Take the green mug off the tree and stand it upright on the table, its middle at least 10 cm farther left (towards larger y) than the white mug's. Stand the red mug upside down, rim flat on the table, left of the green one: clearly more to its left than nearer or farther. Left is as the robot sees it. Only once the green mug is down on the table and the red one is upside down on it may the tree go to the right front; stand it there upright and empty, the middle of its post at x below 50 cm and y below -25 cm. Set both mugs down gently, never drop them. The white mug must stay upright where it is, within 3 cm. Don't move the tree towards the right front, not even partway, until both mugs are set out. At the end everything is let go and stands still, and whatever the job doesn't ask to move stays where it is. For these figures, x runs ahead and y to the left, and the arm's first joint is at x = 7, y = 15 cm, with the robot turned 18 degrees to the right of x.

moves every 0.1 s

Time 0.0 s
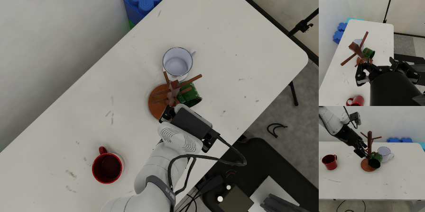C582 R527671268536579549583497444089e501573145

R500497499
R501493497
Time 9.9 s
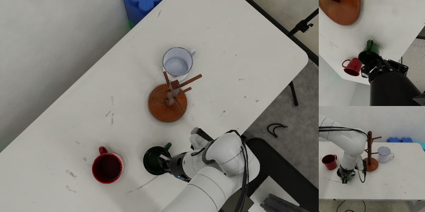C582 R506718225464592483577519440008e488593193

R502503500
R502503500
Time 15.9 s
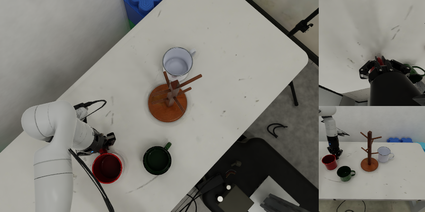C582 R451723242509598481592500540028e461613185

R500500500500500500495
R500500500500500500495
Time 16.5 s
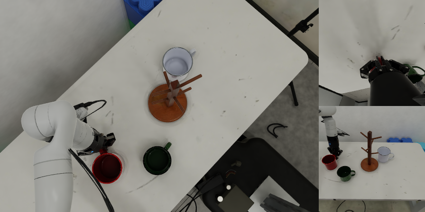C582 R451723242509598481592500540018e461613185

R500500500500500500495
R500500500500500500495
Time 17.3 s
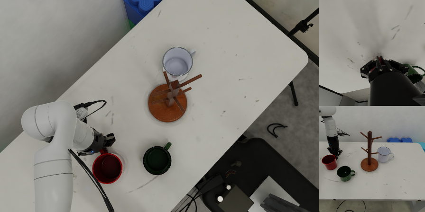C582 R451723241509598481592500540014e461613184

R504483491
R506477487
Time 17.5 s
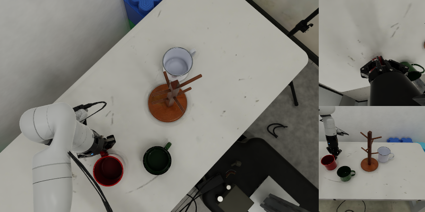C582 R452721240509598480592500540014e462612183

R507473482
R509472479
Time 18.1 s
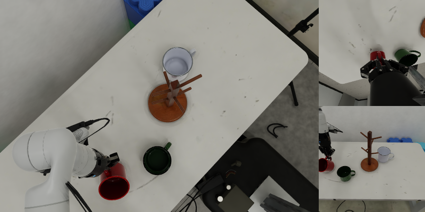C582 R458706225509598480592500540014e463602166

R514486469
R514488468
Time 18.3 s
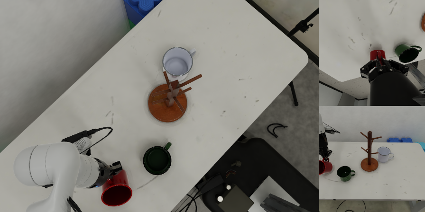C582 R461704218509598480592500540014e463600160

R513489471
R511488474
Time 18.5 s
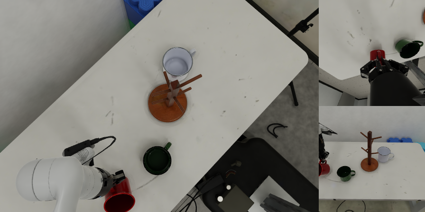C582 R464702213509598480592500540014e464599154

R508489482
R505491488
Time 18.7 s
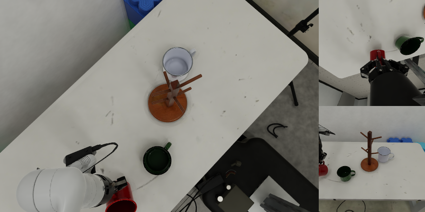C582 R465700209509598480592500540014e464599150

R502495495
R501498498
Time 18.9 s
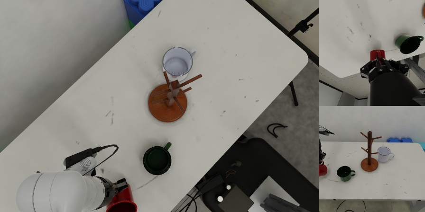C582 R465699209509598481592500540014e464598149

hold
hold
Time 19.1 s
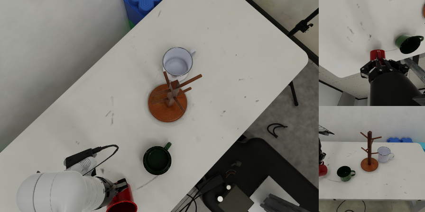C582 R465699209509598480592500540014e464598149

R500499501503502500490
R500499501505504499490
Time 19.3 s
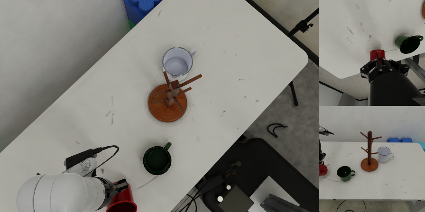C582 R465699209508598482592499538014e464599147

R499498501511508498490
R498498502515512497490
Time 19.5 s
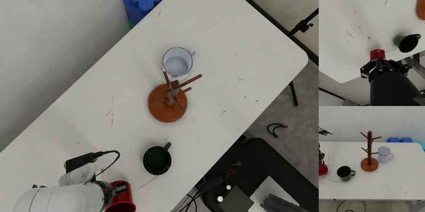C582 R465699209509599490595495531014e462602140

R498498502518514496490
R499498503520515496490
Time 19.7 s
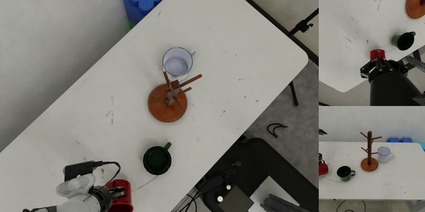C582 R464699209511599501597489520014e458608129

R499498502521515496490
R499498503521515496490
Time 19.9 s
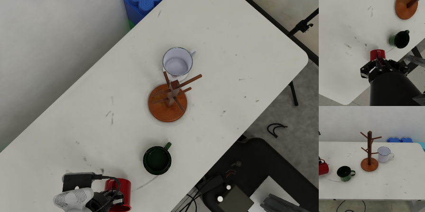C582 R464699210514598514599485506014e454617118

R498498503521515496490
R499498503521515496490
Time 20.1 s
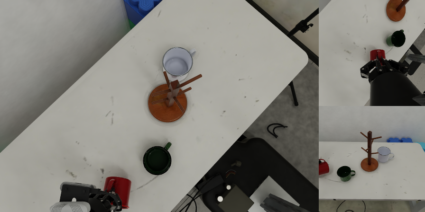C582 R463699210519595526598482492014e451629109

R499498503521515495490
R499498503521516495490
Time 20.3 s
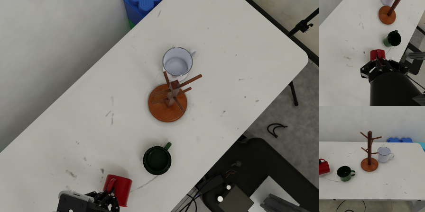C582 R463699211526590537596482478014e449642102

R498498503521515495490
R498498503521515495490
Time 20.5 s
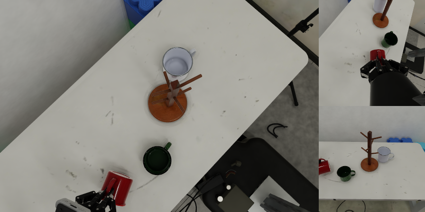C582 R463699211533583545592483464014e448654098

R498498503519513495490
R498498503513508497490
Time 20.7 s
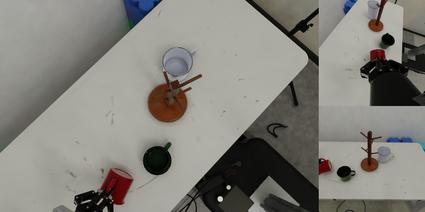C582 R463699212539576552588486455014e448663096

R498498502513509496490
R499498502514511497490
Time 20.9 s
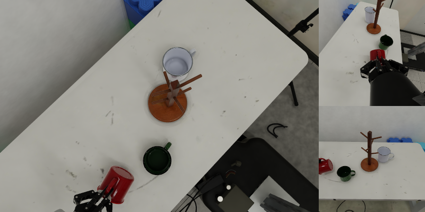C582 R463698212544571555584489447014e448668095

R497500501512509497490
R497500501512508496490
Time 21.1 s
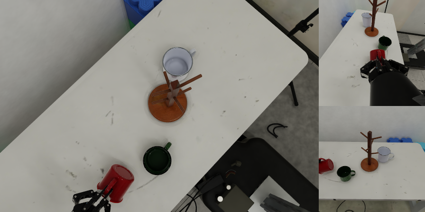C582 R462699212548567557581492442014e449671094

R498499501510507497490
R495504499509506497490
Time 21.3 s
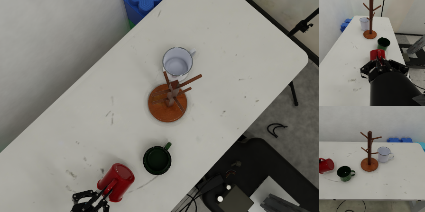C582 R462699212553560560576496436014e449674093

R493505496510508497490
R488510490507505497490
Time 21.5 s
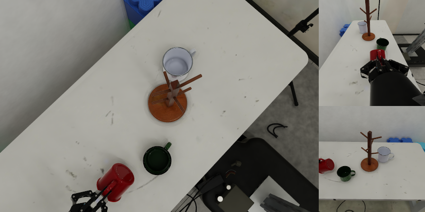C582 R461699211557556560573499432014e449675093

R483514486503502498490
R481514483
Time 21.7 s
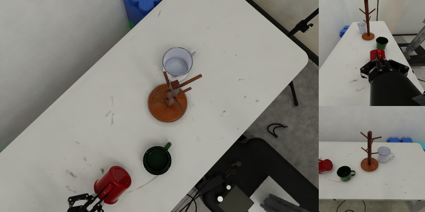C582 R458702209559553561572501430014e450676093

R479515480
R479520478
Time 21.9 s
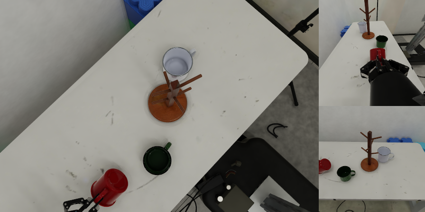C582 R454703204559552561571501430014e450678092

R479523478
R480527478
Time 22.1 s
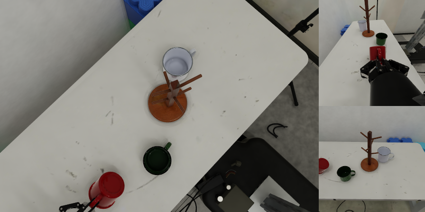C582 R451706201559552561571502430014e450679092

R481530480
R484530482
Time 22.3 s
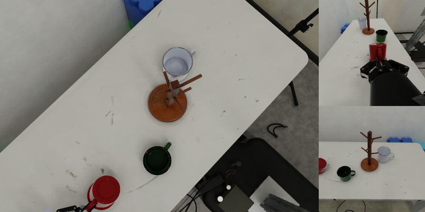C582 R446712197559552562571502430014e451680092

R486531484
R490529486
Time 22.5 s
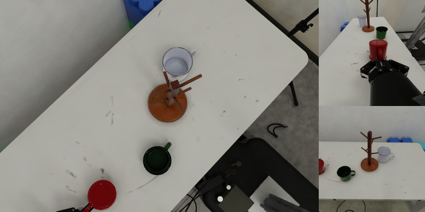C582 R444717194559552562572502430014e451680091

R492527489
R494522491
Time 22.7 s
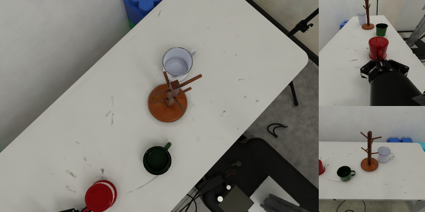C582 R442721193559552561572501430014e451681091

R495518493
R497512495
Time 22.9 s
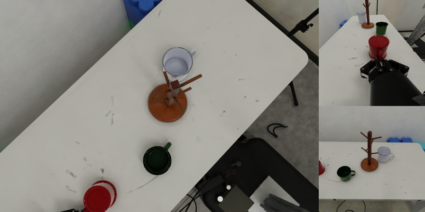C582 R442723192559552561572501430014e451681091

R497511496
R498509497
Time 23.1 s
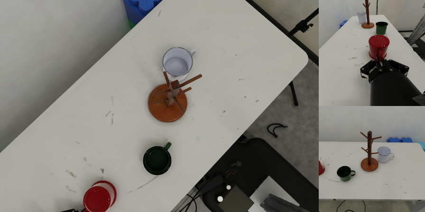C582 R441723192559552562571501430014e451680091

R499508497
R499508497
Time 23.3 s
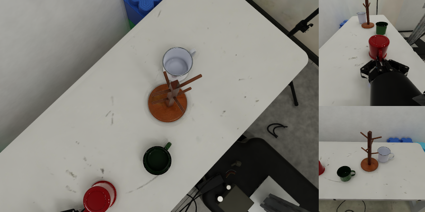C582 R441723192559552561571501430014e451680091

R499508497
R499508497
R499508497
R499508497
R499508497
R499508497
R499508497
R499508497
R499508497
R499508497
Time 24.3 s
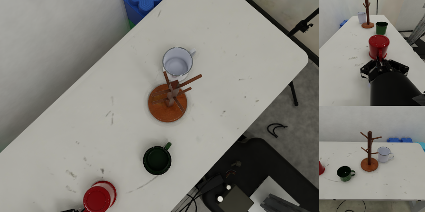C582 R441723192559552562571501430014e451680091

R499507497499499500529
R499505498499499500529
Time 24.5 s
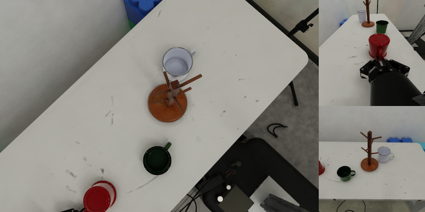C582 R441725191559553561572500431028e451681091

R500500499499500500522e500496500
R499493501500501501505
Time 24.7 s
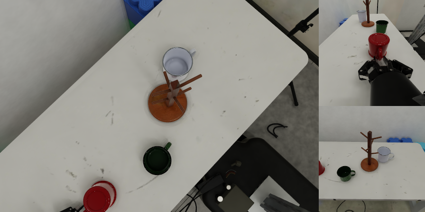C582 R441725191559553561572500430041e451680091

R496491499
R494489496
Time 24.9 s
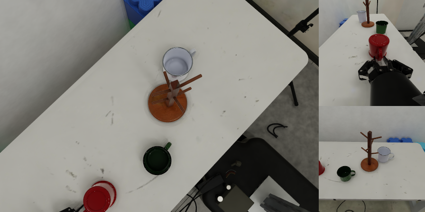C582 R440723190559553561572500430041e451679091

R493480493
R491471492
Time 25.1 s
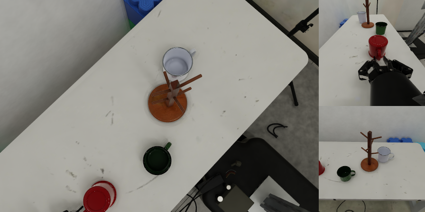C582 R439719189559553561572500430041e450677092

R491459494
R492452495500499500500
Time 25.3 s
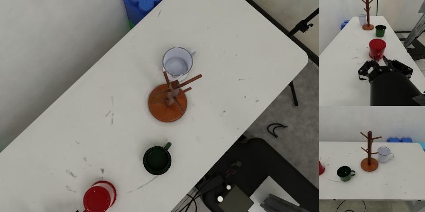C582 R438711187559553561572499431041e449674093

R500446502501496501500
R507444509501494501500
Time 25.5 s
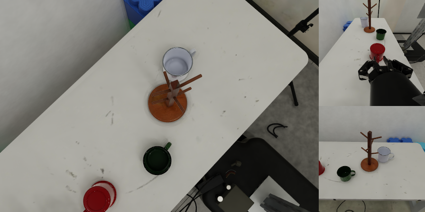C582 R437705187558554561574498432041e449673093

R521443521502490501500
R529443529502487502500
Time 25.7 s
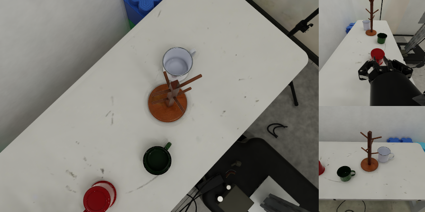C582 R440695190554554564577498437041e449677093

R542445541502482502500e505542499
R553442551502477502500e505539500
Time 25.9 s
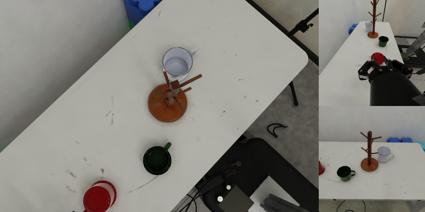C582 R444690195551554567581498441041e450681093

R564440561502473502500e504531501
R567441563502473502500e502521502
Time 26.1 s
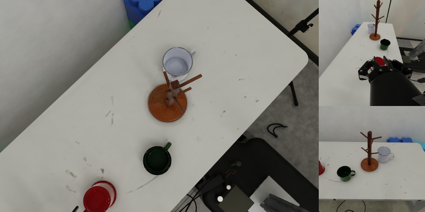C582 R448686200546555570585497447041e450684093

R566445559503474502500e501513502
R568446560504474502500e499502502
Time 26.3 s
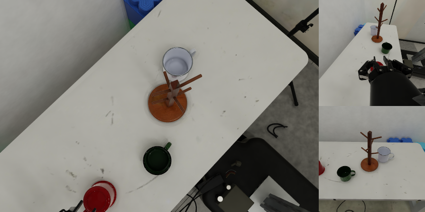C582 R452681205540555573589497454041e450685093

R567450556504476502500e498495502
R568452556504476502500
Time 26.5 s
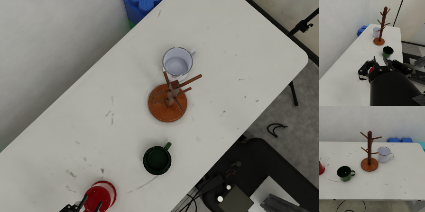C582 R457677211534556576592498461041e450684093

R566456552504478502500
R566458552504479502500e494461504
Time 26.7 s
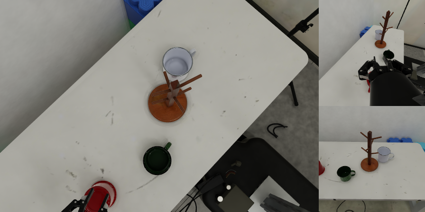C582 R461674214529556578594498467041e450683093

R564462549504480502500e494453504
R564465549503481502500e495440506
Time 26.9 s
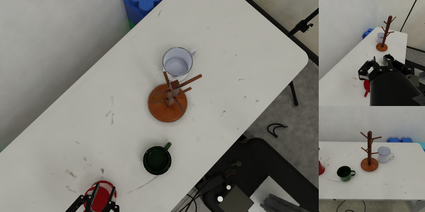C582 R466669220522555581597499475041e449679094

R563469548503483501500e496432508
R572465556503480501500e501397514
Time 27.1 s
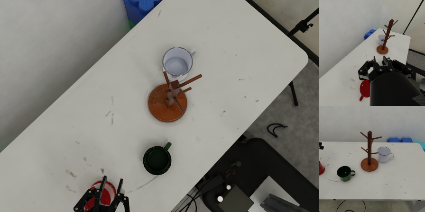C582 R471666225516555582598498482041e449673094

R580459564503477502500e512359523
R588454571502474502500e531320535
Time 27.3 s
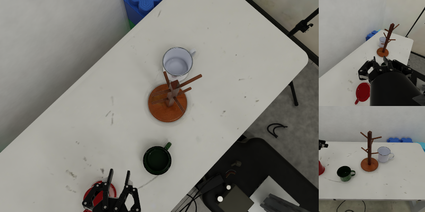C582 R476663230510555583599499489041e448665095

R597450579502471502500e557286551
R607447586502469502500e588262569
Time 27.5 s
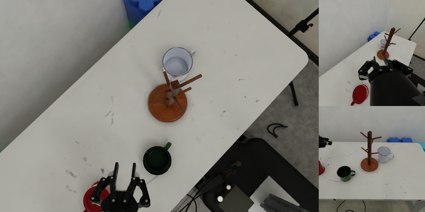C582 R481658236502555583600499498041e449650098

R618444594503466502500e623246587
R621445596503466502500e646250596
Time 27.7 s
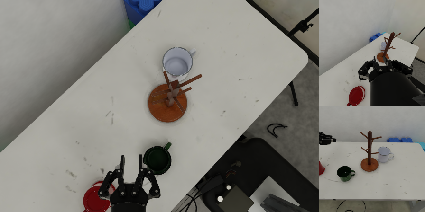C582 R486653241497556583600499505041e452636101

R624447597503465502500e666260605
R618454591503468502500e667284604
